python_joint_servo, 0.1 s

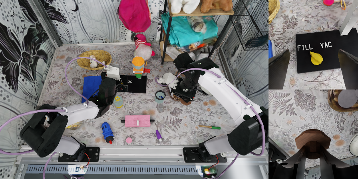R joints 24 85 78 -76 -3 -43, 233 -218 160, 9 8 -99, 92 -38 5, 22. L joints -36 85 34 34 -23 -9, 370 117 128, 95 -19 -25, -20 -98 1, 81. Camera -117 6 852, 50 3 -86, 1 -100 -3
right.servo_j([0.426, 1.479, 1.358, -1.331, -0.044, -0.748])
right.gripper.move(0.022)
left.servo_j([-0.633, 1.480, 0.600, 0.593, -0.395, -0.149])
left.gripper.move(0.081)

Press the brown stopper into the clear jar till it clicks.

right.servo_j([0.426, 1.661, 1.568, -1.384, -0.049, -0.264])
right.gripper.move(0.000)
